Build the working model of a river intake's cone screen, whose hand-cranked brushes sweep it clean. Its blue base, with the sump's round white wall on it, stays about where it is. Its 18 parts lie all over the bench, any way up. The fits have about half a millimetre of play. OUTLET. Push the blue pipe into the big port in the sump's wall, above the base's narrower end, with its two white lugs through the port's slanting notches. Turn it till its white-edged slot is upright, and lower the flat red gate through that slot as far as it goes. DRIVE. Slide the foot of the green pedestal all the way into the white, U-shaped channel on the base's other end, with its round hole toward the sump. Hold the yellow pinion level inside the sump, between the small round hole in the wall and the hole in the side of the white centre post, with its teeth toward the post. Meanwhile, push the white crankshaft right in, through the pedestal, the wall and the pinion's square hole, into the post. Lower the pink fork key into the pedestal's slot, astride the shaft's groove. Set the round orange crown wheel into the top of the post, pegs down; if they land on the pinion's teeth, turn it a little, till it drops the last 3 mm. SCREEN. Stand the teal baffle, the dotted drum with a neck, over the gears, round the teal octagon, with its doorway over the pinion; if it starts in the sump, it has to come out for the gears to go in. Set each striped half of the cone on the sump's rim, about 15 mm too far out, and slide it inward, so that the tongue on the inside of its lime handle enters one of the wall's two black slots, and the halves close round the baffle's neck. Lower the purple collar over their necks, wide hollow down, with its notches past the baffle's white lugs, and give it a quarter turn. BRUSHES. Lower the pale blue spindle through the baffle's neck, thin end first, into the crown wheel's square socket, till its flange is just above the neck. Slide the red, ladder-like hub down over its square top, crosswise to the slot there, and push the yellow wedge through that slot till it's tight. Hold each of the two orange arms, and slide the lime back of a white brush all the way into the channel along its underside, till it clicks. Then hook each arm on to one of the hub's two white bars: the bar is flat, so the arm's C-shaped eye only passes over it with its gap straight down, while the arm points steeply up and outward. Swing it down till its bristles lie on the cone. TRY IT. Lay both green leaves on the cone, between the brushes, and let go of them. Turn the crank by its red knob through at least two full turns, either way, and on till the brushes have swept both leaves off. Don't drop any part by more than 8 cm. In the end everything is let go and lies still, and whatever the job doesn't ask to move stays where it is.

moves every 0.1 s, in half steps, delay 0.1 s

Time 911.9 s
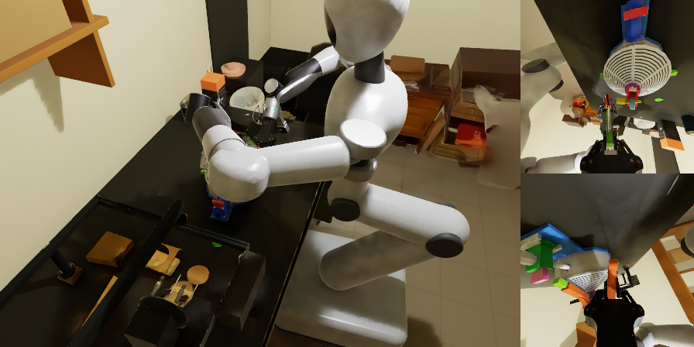C544 R502713497479565427584474453019e584648579 L487680487547573551414524545014e487621383

R497498497
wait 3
L500504500
L499506498499502498490
L499508498
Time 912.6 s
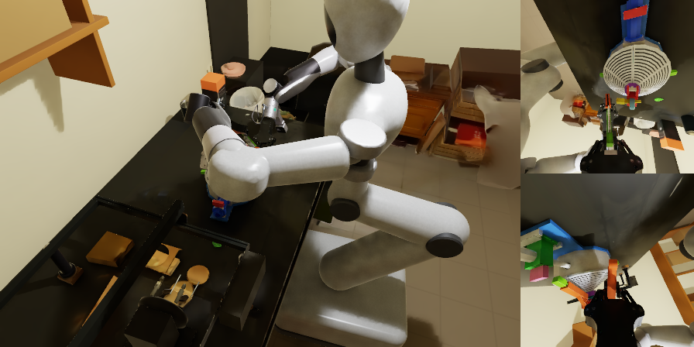C544 R501712497480565427586475455019e583648579 L486680487547572551414524545014e487621383

L498510499498502499490
L499508496
L499506496
L499506496
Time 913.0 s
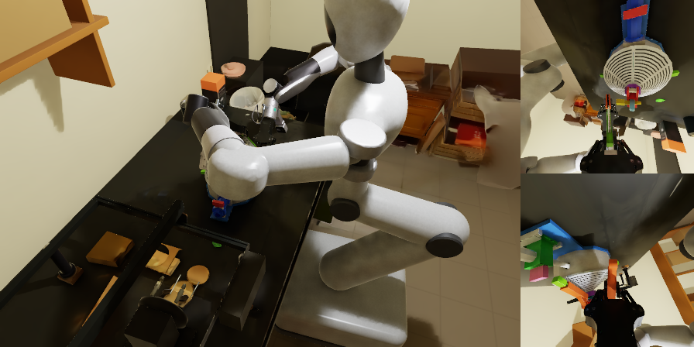C544 R501712497480565427586476455019e583648579 L486681487548572550415525546014e487622384

L499504498
L499504496e499492504
hold
hold
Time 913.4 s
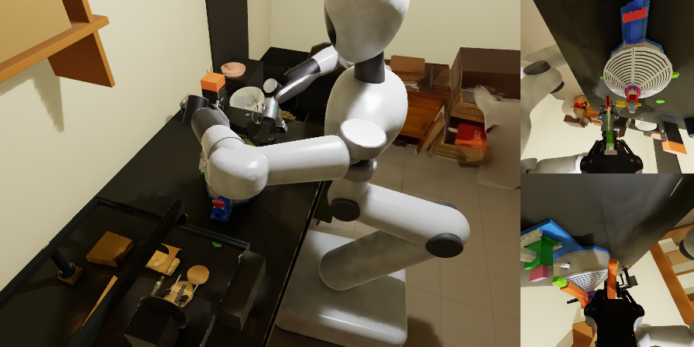C544 R501712497480565427586476455019e583648579 L486682487548573549415525546014e487621384

hold
hold
L502500501498500501490
L504502501
L507508502
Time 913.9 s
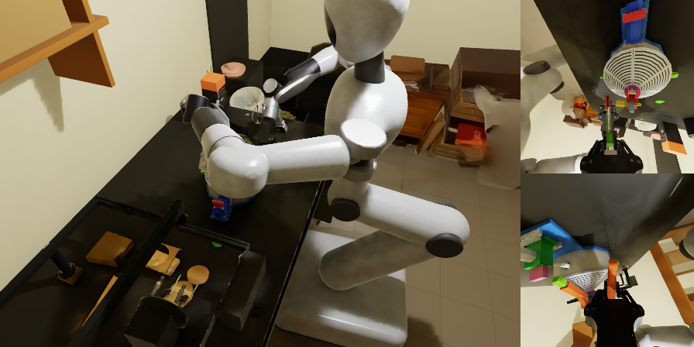C544 R501712497480565427586476455019e583648579 L486682487548573549415525546014e487621385

L507514504
L510518505
L512518505
L510520505
